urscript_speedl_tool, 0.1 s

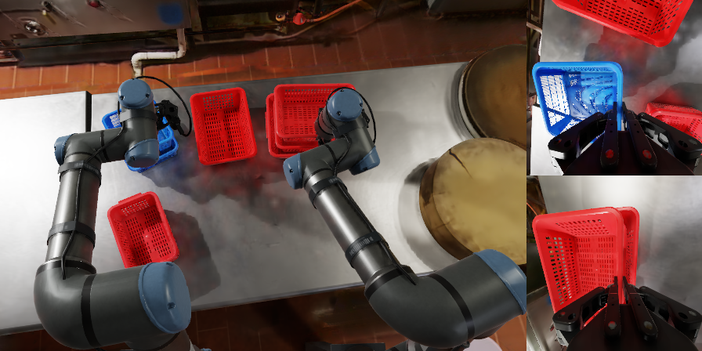R 217 1086 520, -1 98 21, 4 21 -98, 11. L -296 1104 479, -11 99 0, 51 5 -86, 10. Camera 1255, 4 94 34, 100 -4 0

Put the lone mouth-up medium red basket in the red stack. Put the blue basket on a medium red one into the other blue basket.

speedl(in_tool([-0.005, 0.019, 0.102, 0.05, 0.01, 0.02]), a=5) # right
rq_move(254) # right
speedl(in_tool([0.028, -0.020, 0.029, -0.02, 0.00, 0.02]), a=5) # left
rq_move(255) # left
